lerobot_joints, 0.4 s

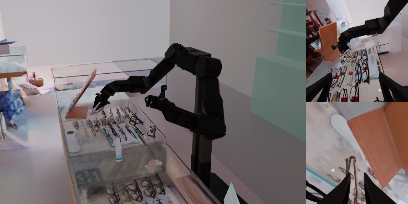R joints -34 32 28 -81 -10 23 62, 680 -297 239, 64 -12 -76, 53 -65 54, 22. L joints 15 -34 -4 105 52 -73 -26, 438 131 404, 12 -99 -9, -94 -8 -34, 80. Torso joints 13. Base. Camera 1081 1691 1010, -36 -87 -34, -92 38 0
{"right_j1.pos": -34.0, "right_j2.pos": 32.4, "right_j3.pos": 28.3, "right_j4.pos": -81.3, "right_j5.pos": -10.0, "right_j6.pos": 22.8, "right_j7.pos": 62.3, "right_grip.pos": 22, "left_j1.pos": 15.0, "left_j2.pos": -34.4, "left_j3.pos": -3.7, "left_j4.pos": 105.1, "left_j5.pos": 52.1, "left_j6.pos": -73.1, "left_j7.pos": -26.3, "left_grip.pos": 80, "t1.pos": 13.0, "forward.pos": 0.0, "left.pos": 0.0, "turn_left.pos": 0.0}

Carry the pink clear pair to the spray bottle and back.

{"right_j1.pos": -34.0, "right_j2.pos": 32.3, "right_j3.pos": 28.3, "right_j4.pos": -81.2, "right_j5.pos": -9.9, "right_j6.pos": 22.8, "right_j7.pos": 62.3, "right_grip.pos": 0, "left_j1.pos": 15.0, "left_j2.pos": -34.4, "left_j3.pos": -3.7, "left_j4.pos": 105.1, "left_j5.pos": 52.1, "left_j6.pos": -73.1, "left_j7.pos": -26.3, "left_grip.pos": 80, "t1.pos": 13.0, "forward.pos": 0.0, "left.pos": 0.0, "turn_left.pos": 0.0}
